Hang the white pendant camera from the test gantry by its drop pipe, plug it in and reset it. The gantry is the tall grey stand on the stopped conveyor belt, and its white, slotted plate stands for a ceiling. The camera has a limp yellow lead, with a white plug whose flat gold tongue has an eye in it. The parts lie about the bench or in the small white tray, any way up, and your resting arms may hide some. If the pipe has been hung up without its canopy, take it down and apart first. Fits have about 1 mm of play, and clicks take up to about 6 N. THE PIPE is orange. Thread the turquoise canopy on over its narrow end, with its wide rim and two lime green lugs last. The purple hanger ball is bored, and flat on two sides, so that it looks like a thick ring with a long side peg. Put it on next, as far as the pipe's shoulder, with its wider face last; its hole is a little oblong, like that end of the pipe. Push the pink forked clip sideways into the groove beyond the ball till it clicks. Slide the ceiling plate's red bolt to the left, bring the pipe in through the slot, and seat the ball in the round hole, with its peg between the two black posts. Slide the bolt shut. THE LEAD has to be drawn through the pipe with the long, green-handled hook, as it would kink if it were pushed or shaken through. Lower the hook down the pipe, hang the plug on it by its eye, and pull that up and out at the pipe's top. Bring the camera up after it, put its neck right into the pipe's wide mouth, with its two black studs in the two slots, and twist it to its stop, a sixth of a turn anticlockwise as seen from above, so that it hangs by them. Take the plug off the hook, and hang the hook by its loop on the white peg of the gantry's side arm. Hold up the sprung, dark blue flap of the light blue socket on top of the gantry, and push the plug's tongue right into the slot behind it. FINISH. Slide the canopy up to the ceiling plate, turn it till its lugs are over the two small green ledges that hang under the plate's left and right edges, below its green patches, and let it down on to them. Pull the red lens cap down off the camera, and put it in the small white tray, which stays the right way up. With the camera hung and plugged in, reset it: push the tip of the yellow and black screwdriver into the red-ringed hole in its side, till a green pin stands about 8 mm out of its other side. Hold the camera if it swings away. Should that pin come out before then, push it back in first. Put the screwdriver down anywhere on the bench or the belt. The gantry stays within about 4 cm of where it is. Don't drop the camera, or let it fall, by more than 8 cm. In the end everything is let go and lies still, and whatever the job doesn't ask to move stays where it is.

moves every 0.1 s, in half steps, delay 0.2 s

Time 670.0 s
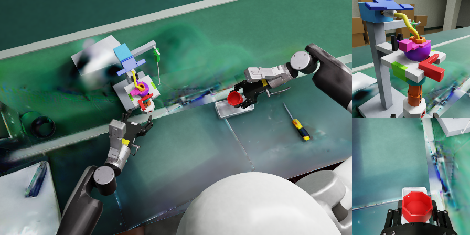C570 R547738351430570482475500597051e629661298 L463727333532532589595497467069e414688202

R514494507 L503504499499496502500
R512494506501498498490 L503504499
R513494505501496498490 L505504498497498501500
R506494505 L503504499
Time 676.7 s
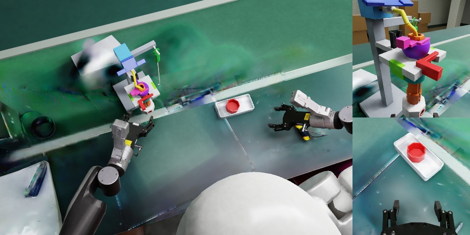C570 R584745337436570530543501590065e628624292 L464728333529534589595497470069e415688203

R539508477498522499500
R554508478500532500500
R539510477498520499500
R538510479498520499500
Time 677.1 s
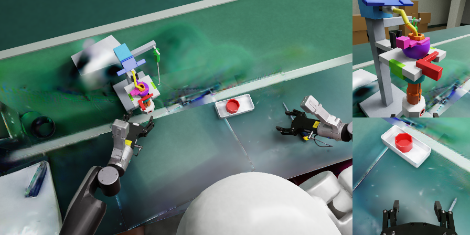C570 R593746333443570542560501580065e627622292 L464728333529534589595497470069e415688203

R553508475500532500500
R537510476497522501500
R530510477497518501500
R536508482500522500500
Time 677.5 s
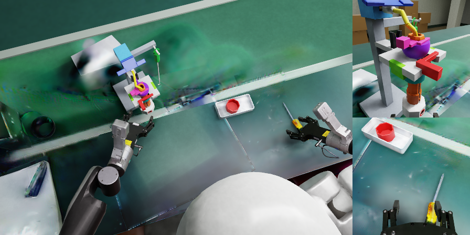C570 R603748329452571551573500568065e627623292 L464728333529534589595497470069e415688203

R539510477498522499500
R519506485499512502500
R515506488499510502500
R518504491500512500500e510504489
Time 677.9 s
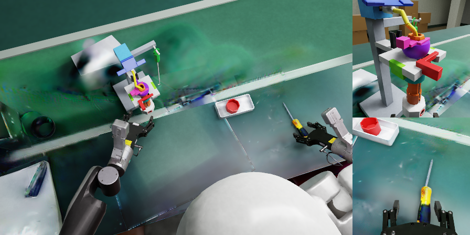C570 R610749325460571557582500558065e628624292 L464728333529534589595497470069e415688203

R519504489500512500500e509504487
R509502496501510503500
R509502496502508501500
R509504496500508500500
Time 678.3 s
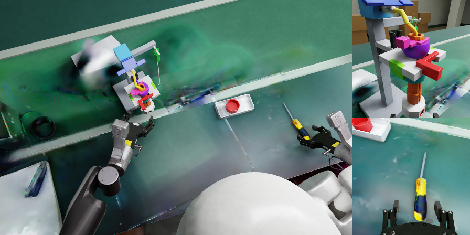C570 R614750323464572560586500551065e629625291 L464728333529534589595497470069e415688203

R510504494499508502500
R510504494499508502500
R503502495
Re506500488
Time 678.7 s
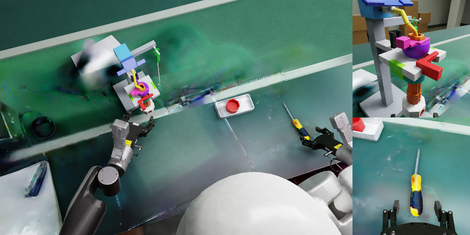C570 R617751322468572562589500546065e630626291 L464728333529534589595497470069e415688203

Re506500488
R497498505
R498500504
hold
